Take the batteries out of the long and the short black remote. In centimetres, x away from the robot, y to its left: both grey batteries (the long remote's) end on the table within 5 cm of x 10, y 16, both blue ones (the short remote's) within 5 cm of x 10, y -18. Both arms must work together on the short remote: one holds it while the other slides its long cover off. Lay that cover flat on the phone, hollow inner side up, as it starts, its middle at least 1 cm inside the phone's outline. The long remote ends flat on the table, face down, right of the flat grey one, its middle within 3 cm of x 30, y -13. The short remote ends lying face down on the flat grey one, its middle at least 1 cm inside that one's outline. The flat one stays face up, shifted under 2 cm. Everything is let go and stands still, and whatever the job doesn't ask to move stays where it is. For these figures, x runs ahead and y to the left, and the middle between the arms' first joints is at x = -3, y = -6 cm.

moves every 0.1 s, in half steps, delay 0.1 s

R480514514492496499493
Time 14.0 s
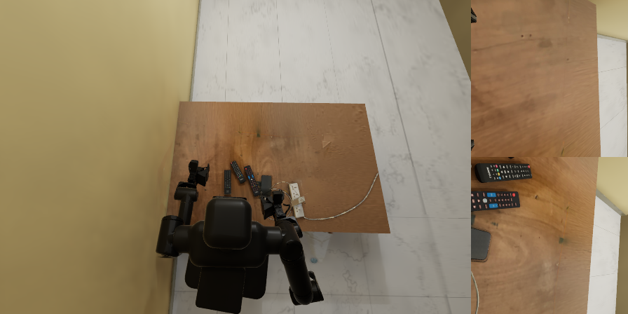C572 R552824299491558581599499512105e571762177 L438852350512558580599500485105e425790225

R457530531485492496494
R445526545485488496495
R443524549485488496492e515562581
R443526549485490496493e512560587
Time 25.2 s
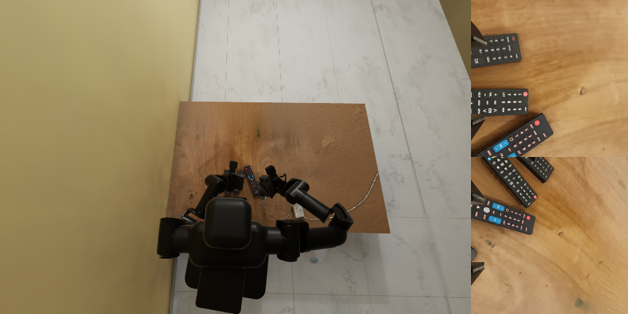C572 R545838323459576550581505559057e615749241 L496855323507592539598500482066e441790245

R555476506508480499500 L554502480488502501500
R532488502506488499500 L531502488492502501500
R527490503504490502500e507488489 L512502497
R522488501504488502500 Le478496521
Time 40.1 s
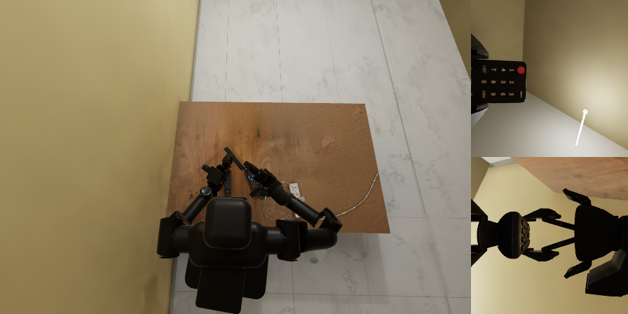C572 R516802332431503573467409473026e607762236 L492806348544460580467410473044e423790240

R546504462511526511508 L497506492498490500490e499500494
R540508463511526511510 L495506495500488502490e500500498
R530512466509524511506 L503504492500490502490
R518510480505514507500 L503504494
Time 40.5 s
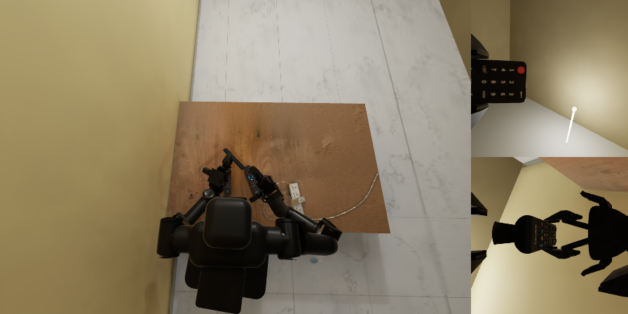C572 R524801326445491583469410470037e605764226 L491806348538460584470409470044e424790238

R508514481505514505500 L503504492498496500490
R506512481507518507500 L499506494498492500490
R501516478505516507500 L501506494500492500490e498500504
R502516482503512506500 L499506494e491498509
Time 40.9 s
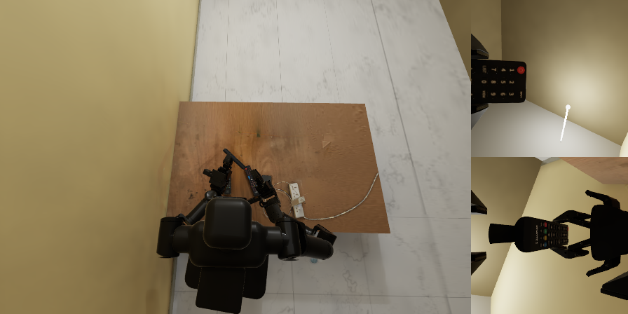C572 R525803322454485588471409469037e600769221 L491805347532460586470410469044e426791238

R503512488505510505500 L501506494500498502490
R503512488504510504500 L502506496
R503512488502510504500 L502506496498496502490
R500512486502510504500 L501506494498496502490
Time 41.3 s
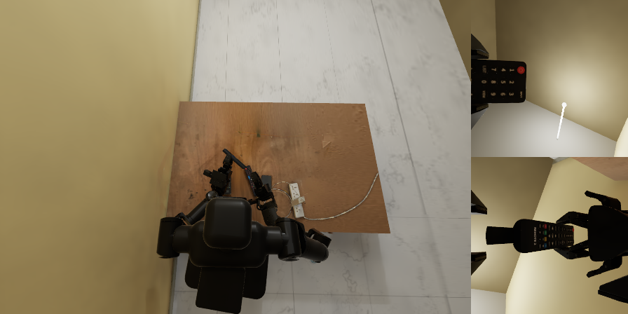C572 R525805320461481590472409468037e595772217 L490805347531460586472410468044e426790239

R501510490502506504500 L503506494e491498509
R501508494 L504506496e489498511
R504504500e493502491 L504504496
Re493502493 L500504496
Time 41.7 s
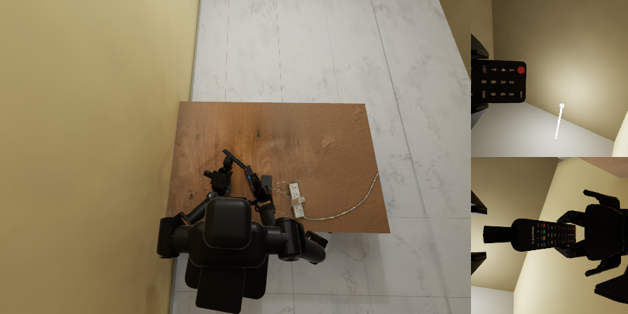C572 R524806318463479591473409468037e593774216 L491806347531460586472410468044e425790239

R506502503 L496506498
R504502504 L498504500
hold
hold
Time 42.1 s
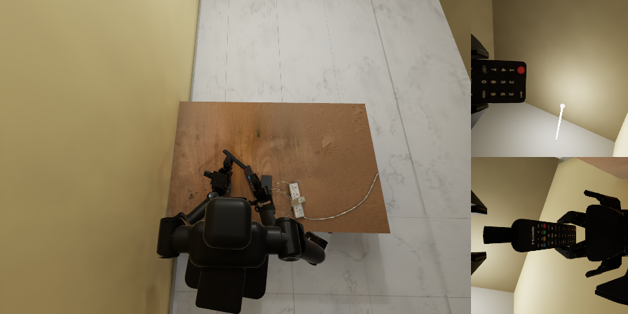C572 R525806318464479591473409468037e592774215 L491806346531460587472409468044e425790239

hold
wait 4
R489496511
R480496520
R482494520
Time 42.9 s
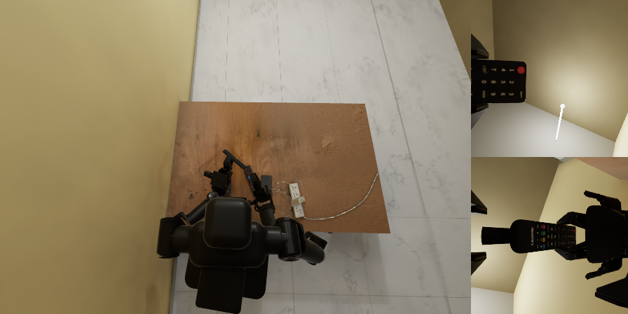C572 R523806320464479591473409468037e591775216 L491806347531460587472409468044e425790239

R484496516
R485498514
R485496512
R487498512
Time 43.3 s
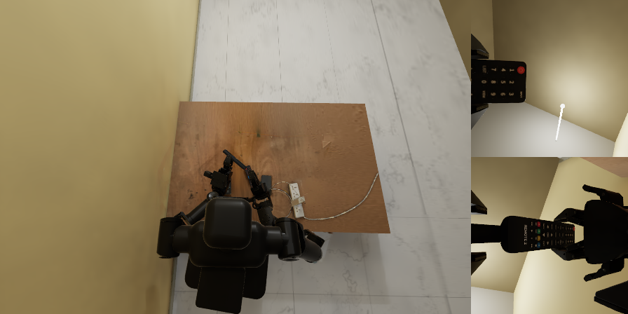C572 R521805323464479591473409468037e589777218 L491806347531460587472409468044e425790239

R487498510
R489498509500500500490
R489498509500500500490
R491500507500500500493
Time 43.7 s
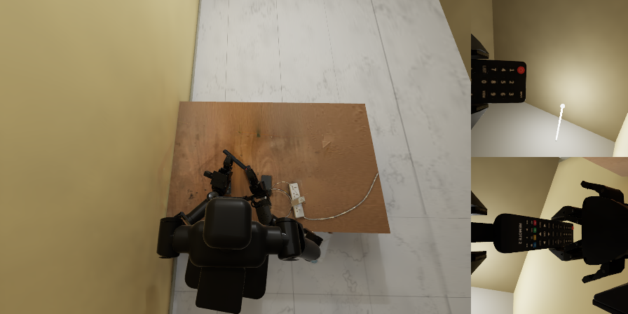C572 R519805325464479591472409468031e588778219 L491806347531460587472409468044e425790239

R492500503500500500479
R496500500500500500480
R498500500500500500486
R498500500500500500490
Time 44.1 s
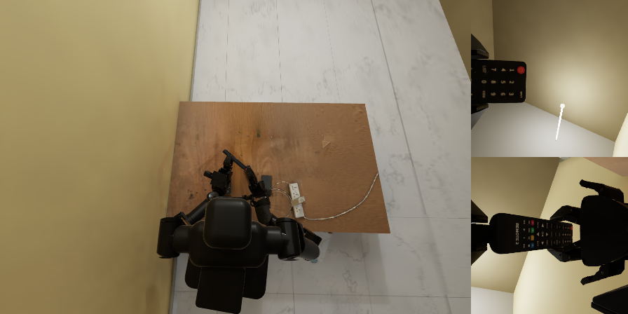C572 R518805326464479591472409468020e588778219 L491806347531460587472409468044e425790239

R498500498500500500490
R498500498500500500490
hold
R517492506
R536484514
R546488513497502506490
R541498507495504513490
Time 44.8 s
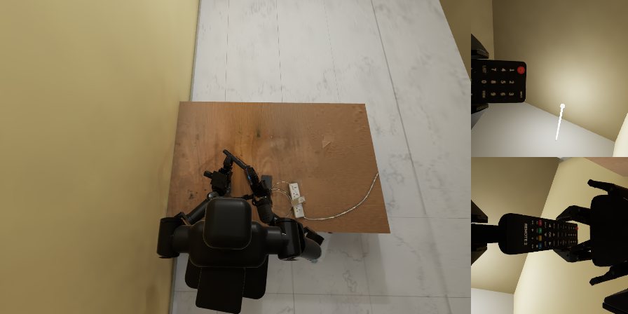C572 R523803328465479591474408469020e589777219 L491806347531460587472409468044e425790239

R529518493491508523490
R525532487487512530490 Le489498513
R520540482486512534490 Le488496516
R522542481484512534490 L504496498
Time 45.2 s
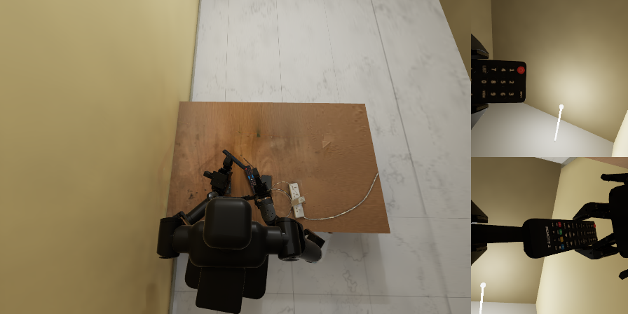C572 R528808326475480595492403478020e588777216 L491807347531461587473409469044e424790240

R524544481484512534490 L506498497500504500490
R522542481486514534490 L506504499498506502490
R522542481484514534490 L504506500496508504490
R522542481484512534490 L506506499498510504490
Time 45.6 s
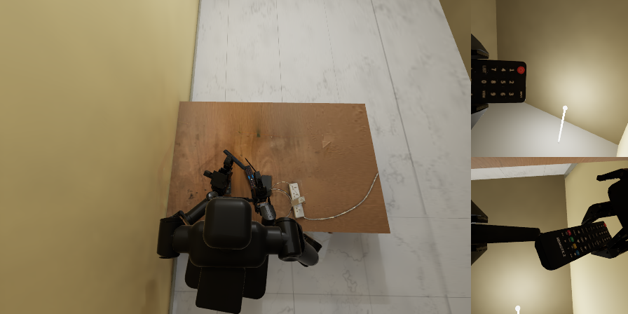C572 R532817322488487598515402488020e584778211 L492807346534462586472408471044e422790241

R524542483486512534490 L510506499498512504490
R524542483486514532490 L512510499496514504490
R524542481484514532490 L510512499497514506490e469490526
R524542481484514534490 L510512499495516507490e469488528
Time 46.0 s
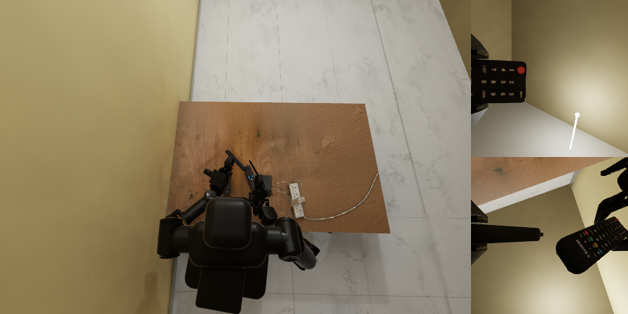C572 R536825319499496600538408497020e581778207 L494808346543464583472407475044e418789244

R524542481486514534490 L512510499495518509490
R524542481486512534490 L512510499497516506490
R524542481486512534490 L510510499497516506490
R526542481486514532490 L510514499495516507490
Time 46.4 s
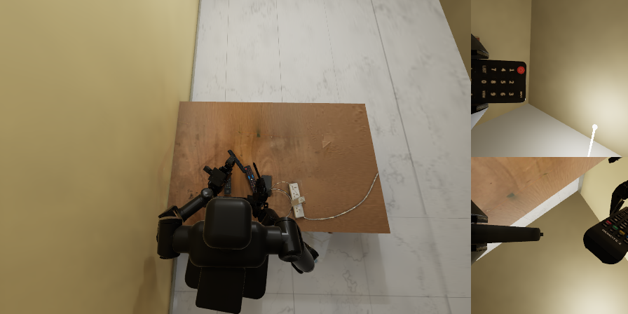C572 R540833315507507600560420501020e579778204 L498810345555469577474405480044e414787248

R524542481486514532490 L508514499495516507490
R524542481486512534490 L510512499497516506490
R524542481484512534490 L508514501497514506490
R524542481484514532490 L506514501495514507490
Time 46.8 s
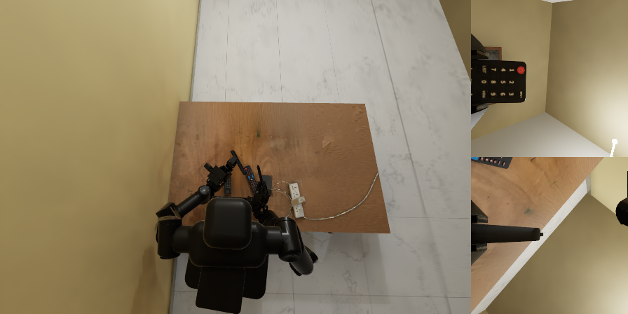C572 R543842312512520597578438503020e577778202 L501812345565473571476404486044e411785252

R524542479486514532490 L506514501495516509490
R524542479486512534490 L506514501495516509490
R526544479486512534490 L506512503495516507490
R524542481486514532490 L506512501497516506490
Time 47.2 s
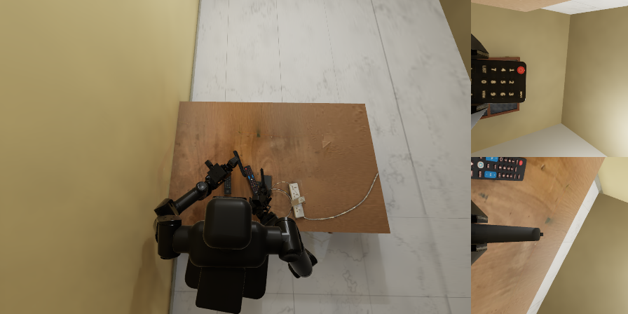C572 R547850308513533593592460501020e576777199 L504814344575479562479402492044e409783256

R524542479484514532490 L504514504497514506490
R522540479486512534490 L506516501495514509490
R524540481486512534490 L500510502496508504490
R526542481486514532490 L495504505
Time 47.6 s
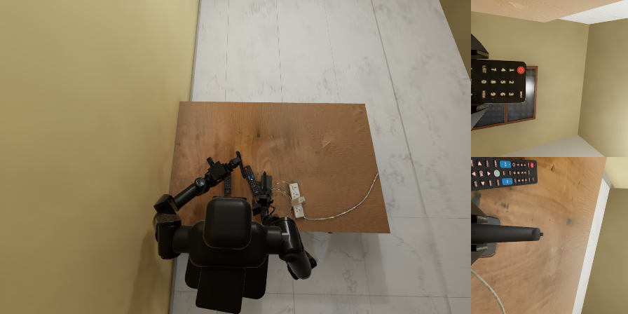C572 R550858304511547588599484496020e574777198 L506816343582483555483402496044e409781260

R522542483489512525490 L493504505
R518544486490508519490 L495502505
R513544490493506513490 L495500505
R510536499497504506490 L494502503
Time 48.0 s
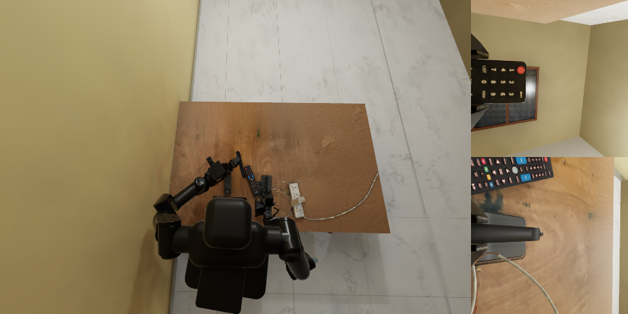C572 R553867301508554584600499491020e572778198 L506816344582483555483402496044e409781261

R506530501 L494502503
R506516501 L496500502
R504512502
R502514502e506506515
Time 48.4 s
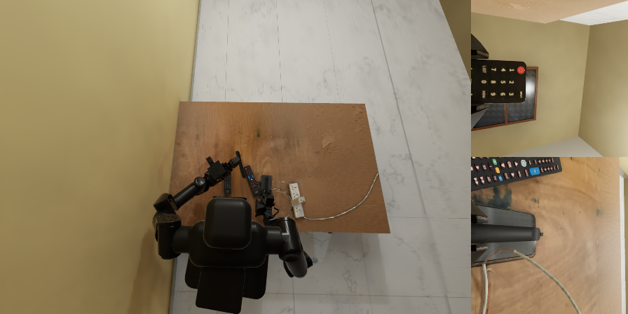C572 R553871301508555583600500490020e571780200 L505817344582484556483402496044e408781261

R502516502e506506519
R502516502
R504516500
R502516500
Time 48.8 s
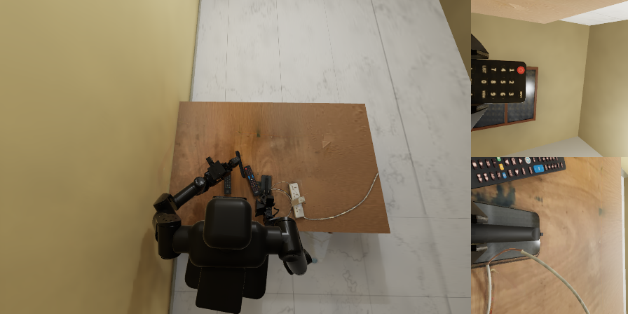C572 R554874301509555583600499490020e571781202 L505817344581484556483402496044e408781261

R498510500
R500504502500500500515
R500500500500500500515
R500500500500500500512e513498507
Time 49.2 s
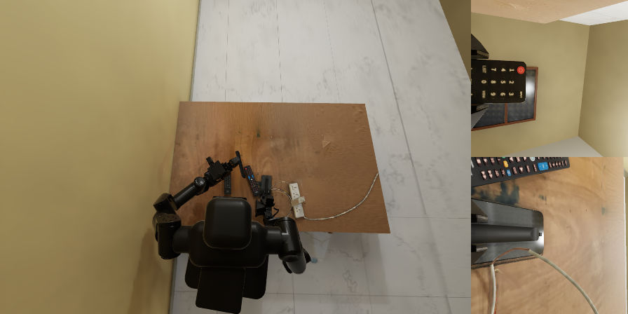C572 R554876301509555583599500490029e570781204 L505816344581483556483402496044e408781261

R500500500500500500505e513498507
hold
hold
hold
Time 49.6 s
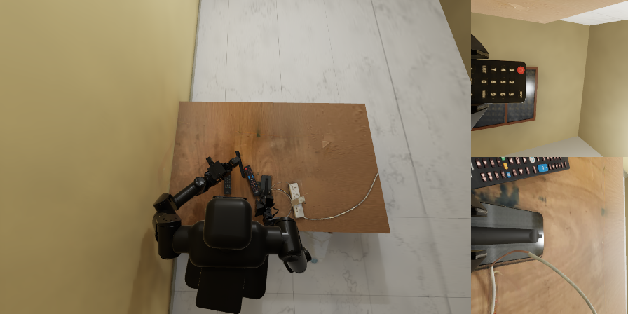C572 R553876301508555583600500490033e573780203 L505816344581483556483402496044e408781261

hold
R501464488
R497428474
R486424484495494513500
R479438496490490521500
R478444517491486525506
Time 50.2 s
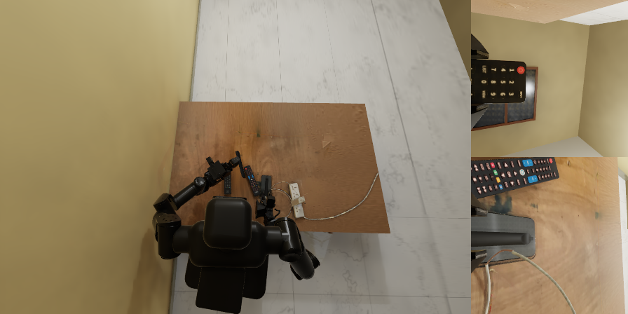C572 R552863299502559581600506493033e581774198 L505816344581483556483402496044e408781261

R473448525489482529506
R475452529487482530507
R478452533487482530500
R476452533487482530506
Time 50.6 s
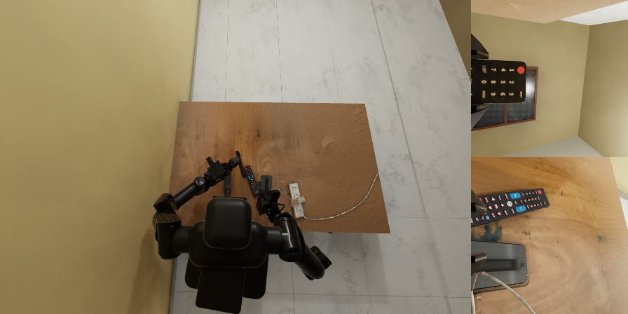C572 R546855303478565573596529503041e592769201 L505816344581483556483402496044e408781261

R476450537487482530500
R476450537487482530506
R478450537487484530500e527494541
R478452537489484527506e521498542
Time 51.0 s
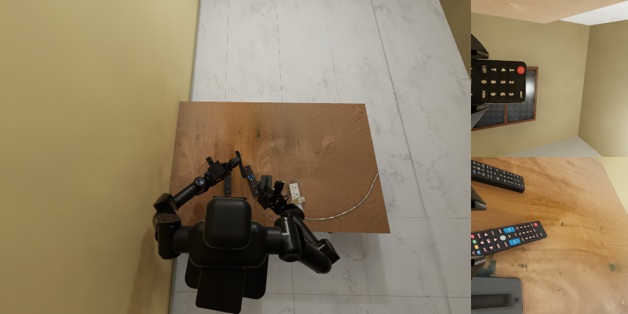C572 R540847308455565562586550510047e599766209 L505816344581483556483402496044e408781261

R476450537489484529500
R478452539487482530506
R482456538487482528500
R483454540487484528506
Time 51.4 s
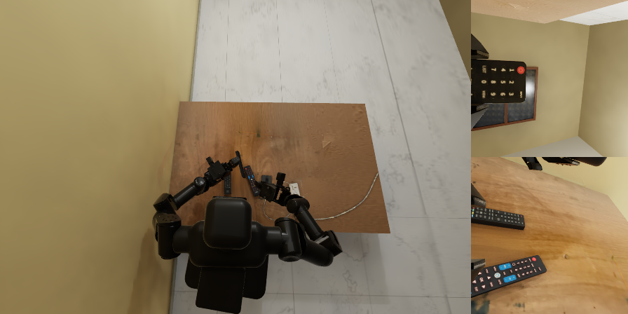C572 R534837313434558548571570514053e602766219 L505816344581483556483402496044e408781261

R478456537487484530500
R476458535487484530506
R478458535487484528500
R476454537487484530506
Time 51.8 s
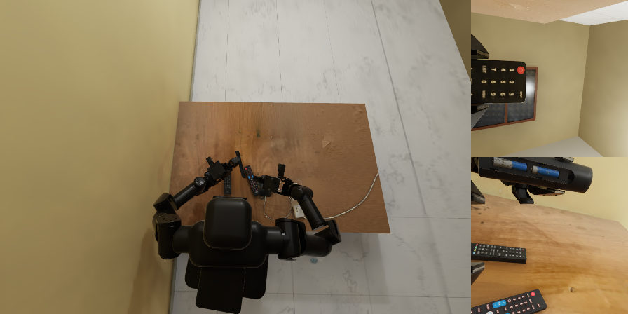C572 R529829319418546534552584513059e602767232 L505816344581483556483402496044e408781261

R474454537485484530500
R474456537485484530506
R474456537488482532500
R472456535486482532506
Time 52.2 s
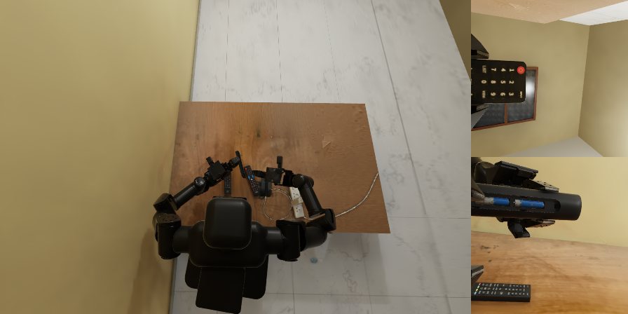C572 R524820324406528519530595508065e598769247 L505816344581483556483402496044e408781261

R472456537485484528500
R483474526492492515500
R493492513
hold
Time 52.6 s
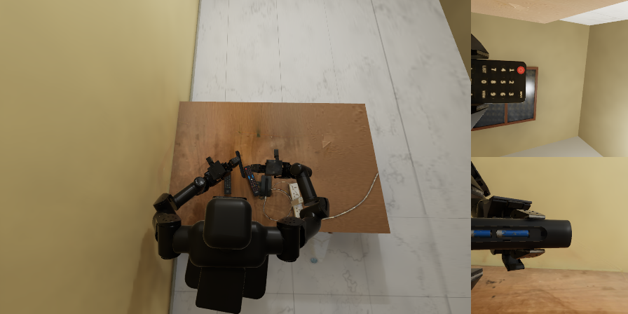C572 R521814329402516511517598504069e594769258 L505816344581483556483402496044e408781261

hold
hold
R474506503
R455508509
R447506510502498502500
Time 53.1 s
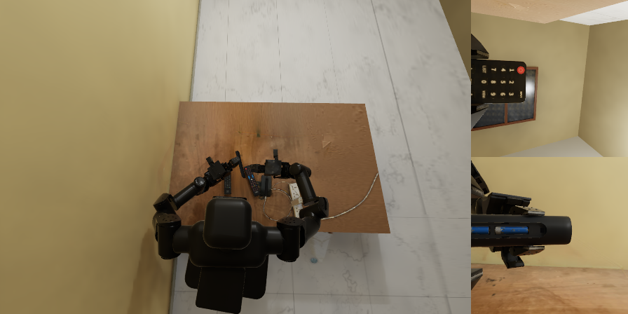C572 R517816330402517511518598503069e592770259 L505816344581483556483402496044e408781261

R457502511
R467504508
R472502505
R480502504
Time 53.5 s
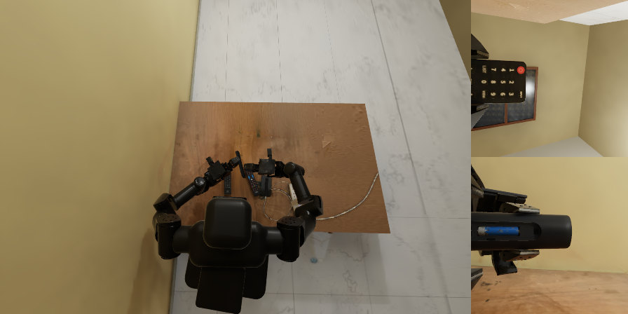C572 R510816331402517510517598504069e588772261 L505816344581483556483402496044e408781261

R482500504
R484502504
R484502502
R484502502
